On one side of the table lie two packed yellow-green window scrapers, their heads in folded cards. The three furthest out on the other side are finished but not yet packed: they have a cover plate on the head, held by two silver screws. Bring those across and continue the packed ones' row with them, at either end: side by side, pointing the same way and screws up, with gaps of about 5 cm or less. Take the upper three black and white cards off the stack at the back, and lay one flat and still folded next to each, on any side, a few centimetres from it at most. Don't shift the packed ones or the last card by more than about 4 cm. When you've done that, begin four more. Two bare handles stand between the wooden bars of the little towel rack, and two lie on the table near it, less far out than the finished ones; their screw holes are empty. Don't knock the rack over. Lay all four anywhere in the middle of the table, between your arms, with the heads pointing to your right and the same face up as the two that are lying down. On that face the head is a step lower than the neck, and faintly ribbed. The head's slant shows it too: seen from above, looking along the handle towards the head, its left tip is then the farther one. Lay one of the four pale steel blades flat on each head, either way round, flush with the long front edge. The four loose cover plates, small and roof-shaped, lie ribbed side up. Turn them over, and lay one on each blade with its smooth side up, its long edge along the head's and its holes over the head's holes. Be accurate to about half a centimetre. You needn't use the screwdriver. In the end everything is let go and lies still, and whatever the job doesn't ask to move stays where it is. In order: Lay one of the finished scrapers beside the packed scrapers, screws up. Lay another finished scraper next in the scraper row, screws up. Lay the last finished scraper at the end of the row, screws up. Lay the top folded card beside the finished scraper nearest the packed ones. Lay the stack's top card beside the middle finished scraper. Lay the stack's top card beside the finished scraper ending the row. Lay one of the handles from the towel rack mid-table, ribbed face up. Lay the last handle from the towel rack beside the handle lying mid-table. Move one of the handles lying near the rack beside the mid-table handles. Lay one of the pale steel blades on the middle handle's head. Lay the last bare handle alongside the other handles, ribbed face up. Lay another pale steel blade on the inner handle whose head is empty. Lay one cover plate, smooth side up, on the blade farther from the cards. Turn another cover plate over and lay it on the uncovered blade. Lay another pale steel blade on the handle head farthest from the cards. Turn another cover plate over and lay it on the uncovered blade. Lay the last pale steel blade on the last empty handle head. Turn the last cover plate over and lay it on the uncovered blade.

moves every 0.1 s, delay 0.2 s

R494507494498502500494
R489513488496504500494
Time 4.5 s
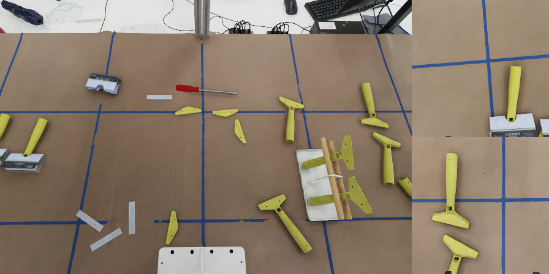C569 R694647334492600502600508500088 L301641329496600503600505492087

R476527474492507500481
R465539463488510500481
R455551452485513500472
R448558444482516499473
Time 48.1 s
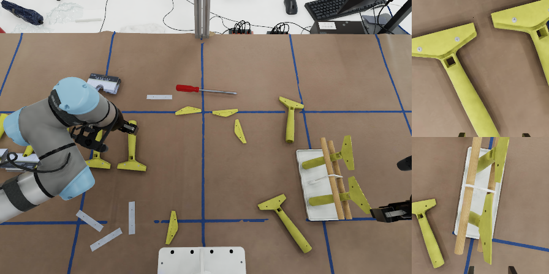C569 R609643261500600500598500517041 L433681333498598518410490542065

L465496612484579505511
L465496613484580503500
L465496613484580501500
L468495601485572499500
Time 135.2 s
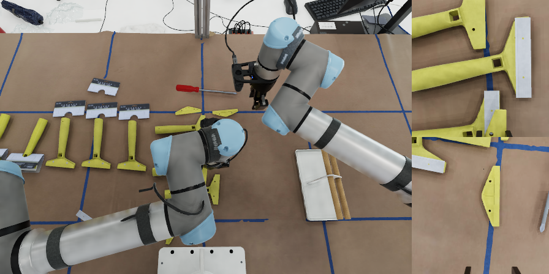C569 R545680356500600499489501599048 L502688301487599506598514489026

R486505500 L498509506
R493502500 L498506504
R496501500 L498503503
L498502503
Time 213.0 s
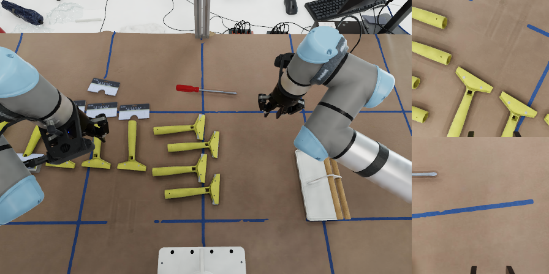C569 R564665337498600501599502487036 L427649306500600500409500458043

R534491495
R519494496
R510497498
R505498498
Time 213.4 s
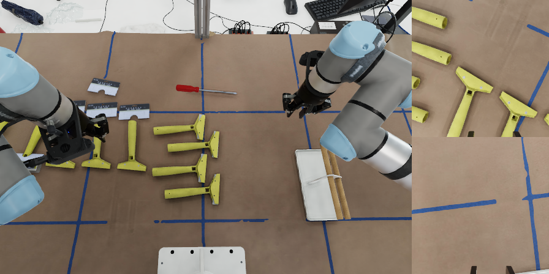C569 R576662336500600500599500487036 L427649306500600500409500458043

R503498499
R502498499
R501498499
R501498499
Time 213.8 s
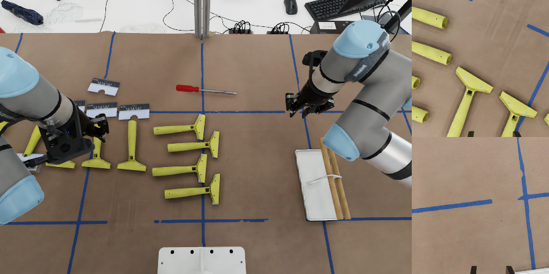C569 R577662336500600500599500487036 L427649306500600500409500458043

R501498499
R501499499
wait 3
R491503500500494500500
R481506501500487500500
R459512502500473500490
R440519502500460500490
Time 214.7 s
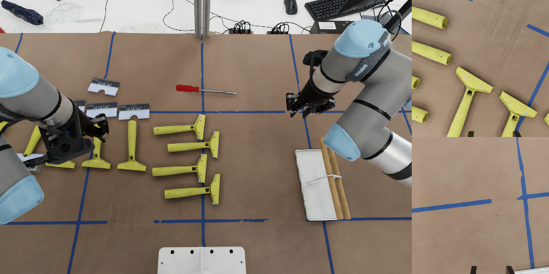C569 R577661335500600500599500488036 L427649306500600500409500458043

R422524503500449500483
R409527503500440500483
R401530504500435500485
R397531504500433501486
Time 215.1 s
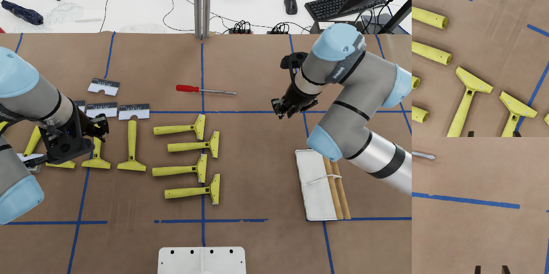C569 R562666336500600500597500523026 L427649306500600500409500458043

R396533503500431501491
R395534503500431501492
R399536503500433500500
R402536502500435500500
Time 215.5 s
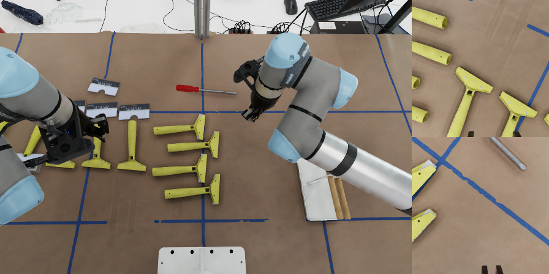C569 R541672337500600500575500566012 L427649306500600500409500458043

R417532502500445500500
R432528501500454500500
R453519500500469500500
R470513499500480500500
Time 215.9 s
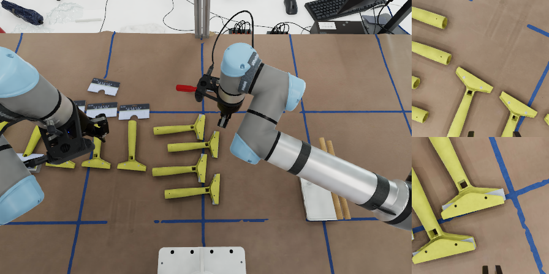C569 R517681338500600500526500597011 L427649306500600500409500458043

R483507498500489500500
R491504498500494500500
R494502498
R496502498
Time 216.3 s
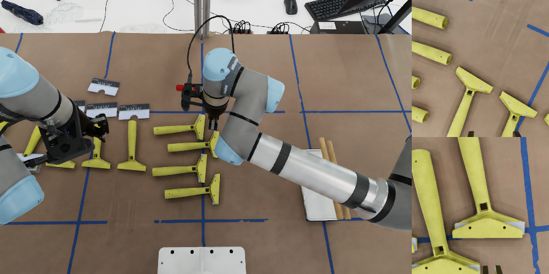C569 R510684338500600500510500599011 L427649306500600500409500458043

R497502499
R497501499
R498501499
R498501498
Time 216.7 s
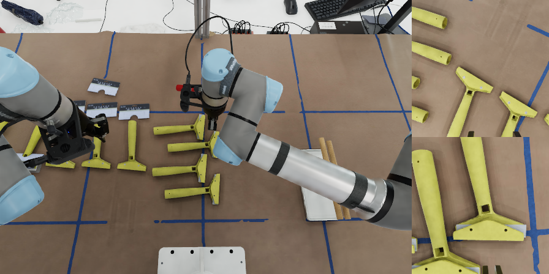C569 R510684338500600500509500600011 L427649306500600500409500458043

R498501498
R498501498
R498501498
R498501498
R498501498
R498501499
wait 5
R497509502
R495518503500499500500
R493526503
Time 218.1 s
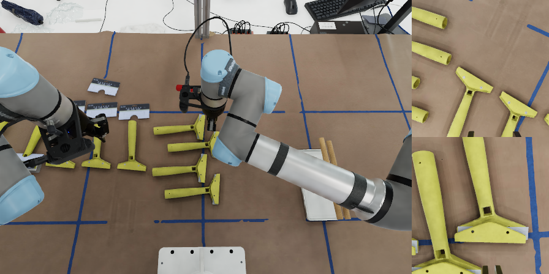C569 R509685338500600500509500600011 L427649306500600500409500458043

R492531503
R493529503
R494526502
R494519501
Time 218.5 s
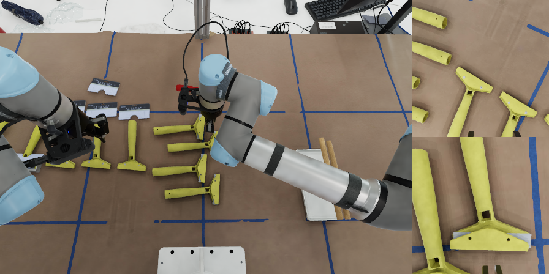C569 R508690339500600500508500600011 L427649306500600500409500458043

R494513501
R494507500
R493504500
R493502500
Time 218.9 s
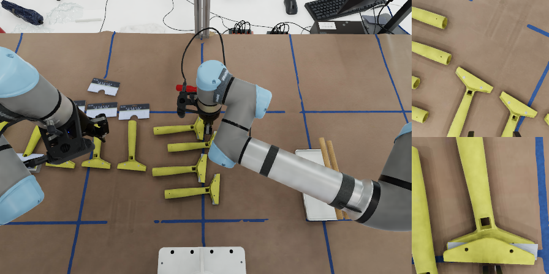C569 R506695339500600500508500600011 L427649306500600500409500458043

R492501500
R494500500
R496500500
R498500500
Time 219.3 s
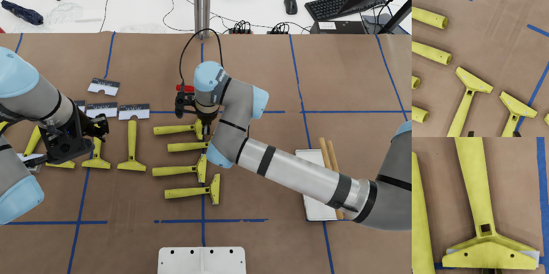C569 R504696339500600500508500600011 L427649306500600500409500458043

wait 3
R504496500
R508493500
R510479500
R513466500
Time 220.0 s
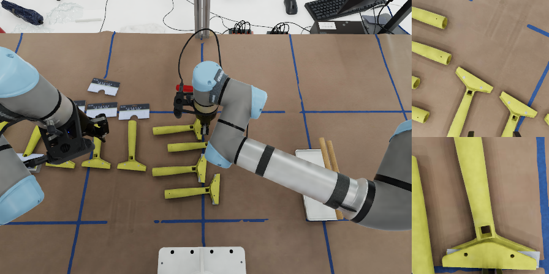C569 R504696339500600500508500600011 L427649306500600500409500458043

R519450501500499500520
R524438500500499500520
R530428499500499500540
R535422499500500500540
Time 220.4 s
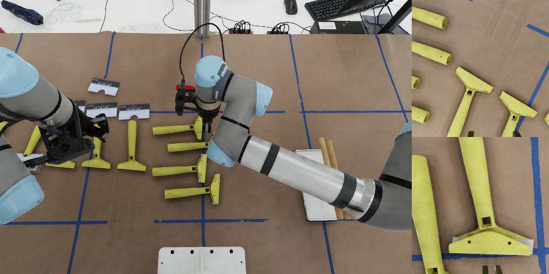C569 R507687339500600500507500600011 L427649306500600500409500458043

R534429499500500500540
R531438499500500500540
R523457499500500500526
R516473500500500500519
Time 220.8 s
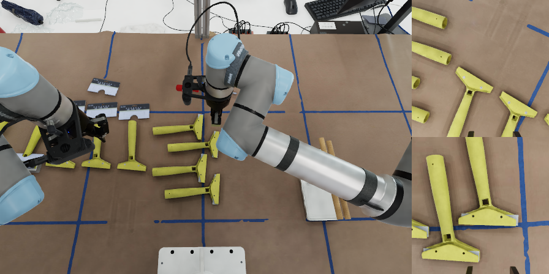C569 R513672338500600500507500600048 L427649306500600500409500458043

R510485500500500500507
R506492501
R505496501
R504498501
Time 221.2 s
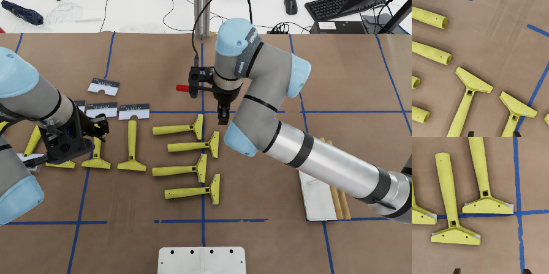C569 R517663338500600500506500600071 L427649306500600500409500458043

R503499501
R503499502
R503499502
R503499502
R503499502
R503499501
R503499501
R502500501
hold
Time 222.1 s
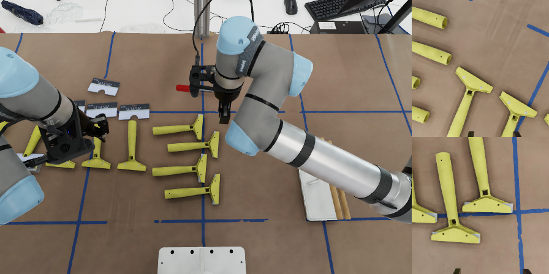C569 R517663338500600500506500600071 L427649306500600500409500458043

hold
hold
hold
hold
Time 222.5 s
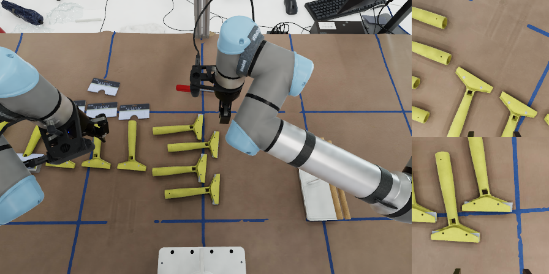C569 R518663338500600500506500600071 L427649306500600500409500458043

hold
hold
hold
hold
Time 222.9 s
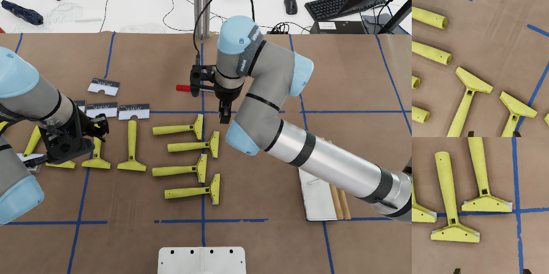C569 R518663338500600500507500600071 L427649306500600500409500458043

hold
hold
hold
hold
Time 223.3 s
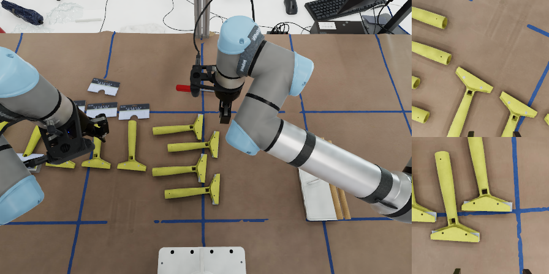C569 R518663339500600500507500600071 L427649306500600500409500458043

done
